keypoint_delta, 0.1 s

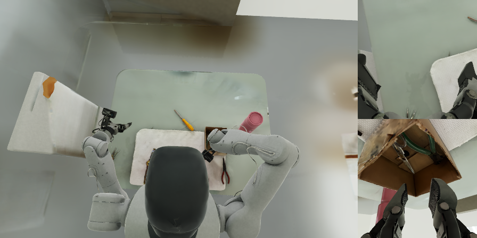R 220 1210 316, 10 97 24, -77 -8 64, 33. L -331 1116 417, 28 56 78, 94 -2 -33, 121. Camera 1336, 0 94 35, 100 0 0

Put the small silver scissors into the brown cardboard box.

R447490468498503484495503494
